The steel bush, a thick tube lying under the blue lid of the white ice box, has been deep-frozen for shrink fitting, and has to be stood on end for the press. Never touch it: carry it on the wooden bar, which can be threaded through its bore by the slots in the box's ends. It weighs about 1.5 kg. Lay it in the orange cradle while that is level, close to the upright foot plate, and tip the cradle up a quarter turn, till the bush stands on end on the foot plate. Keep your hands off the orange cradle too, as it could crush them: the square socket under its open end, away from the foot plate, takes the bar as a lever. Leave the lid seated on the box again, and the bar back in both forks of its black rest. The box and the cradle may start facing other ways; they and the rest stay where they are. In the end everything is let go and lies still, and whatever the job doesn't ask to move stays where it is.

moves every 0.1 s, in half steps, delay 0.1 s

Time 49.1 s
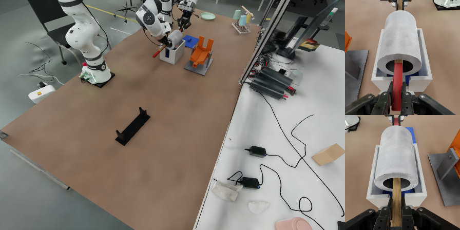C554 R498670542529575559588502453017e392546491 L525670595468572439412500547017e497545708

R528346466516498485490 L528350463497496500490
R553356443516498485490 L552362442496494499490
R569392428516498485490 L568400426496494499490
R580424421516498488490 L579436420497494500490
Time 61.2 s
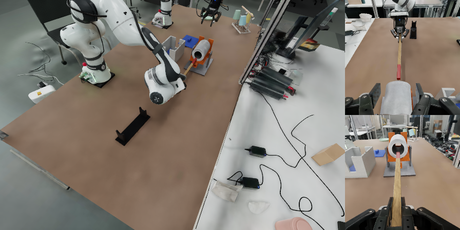C554 R524678447539540583590502457017e424572443 L564629538464559427410499543066e522560681

R484546454505496491490 L487520409488498505500
R489558461504496493490 L486518405486498504500
R488570462504496493490 L481516395485496505500
R493558472505496491490 L487516409486496504500
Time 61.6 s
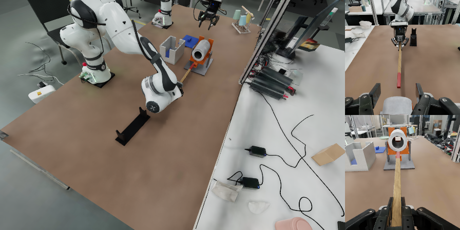C554 R521685439539539583590502457017e425577439 L559630528462553424410499544066e524564676

R502544491505496491490 L486518407485496505500
R509530508505496491490 L487518409485496505500
R514518518505496491490 L489516413486496507500
R515512522505496491490 L491516417488496505500
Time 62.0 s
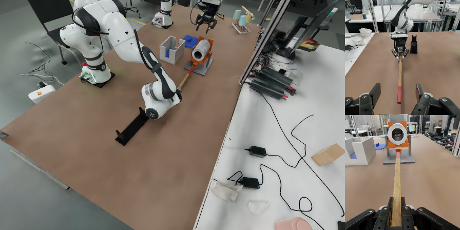C554 R520693437539539584590503457017e427582436 L554631517461547421410500544066e525569670

R517508520502498491490 L499516432490496505500
R520504520502498491490 L503514439492494503500
R520502520502500491490 L505514446492494503500
R521502519502500491490 L506512451492494503500
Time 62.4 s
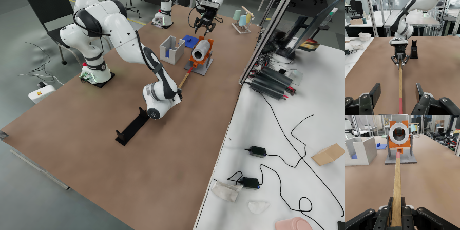C554 R520694440537538585591503458017e428583436 L551631510460543419410499544066e526574666

R521502519502502491490 L504512456493496502500
R521502516502502491490 L505514459493496502500
R521502516502502491490e496508489 L506514460493494502500
R519502517504504493490e496508489 L506514460495494503500
